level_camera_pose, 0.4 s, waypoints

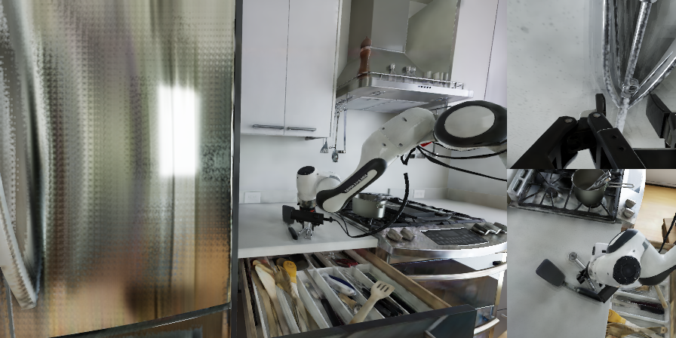R 288 363 840, 21 88 43, -91 1 42, 42. Camera 380, 0 9 100, 100 -3 0
R572591460521588543409501542042

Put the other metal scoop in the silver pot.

R572591460520588542409501542000
